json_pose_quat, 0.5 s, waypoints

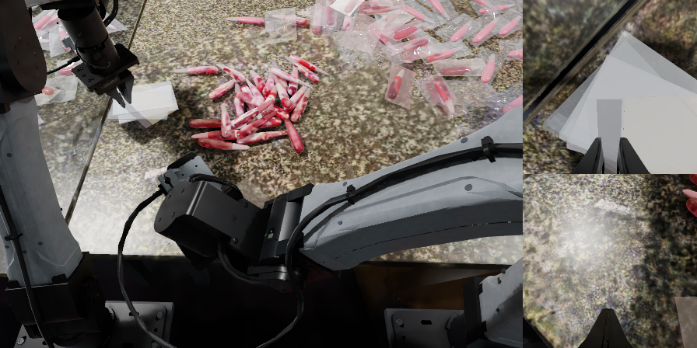R 153 126 63, 55 52 -65, 68 -73 0, 0. L 416 308 34, 0 -3 -100, 71 -70 3, 12. Camera -86 13 546, 54 3 -84, 3 -100 -2
{"right": {"position": [0.153, 0.126, 0.063], "rotation": [0.152, -0.845, -0.335, -0.388], "gripper": 0.000}, "left": {"position": [0.416, 0.308, 0.034], "rotation": [0.016, 0.922, 0.386, -0.006], "gripper": 0.012}}

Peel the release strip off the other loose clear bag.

{"right": {"position": [0.154, 0.126, 0.063], "rotation": [0.154, -0.844, -0.336, -0.388]}, "left": {"position": [0.411, 0.306, 0.061], "rotation": [0.001, 0.923, 0.386, -0.010], "gripper": 0.010}}
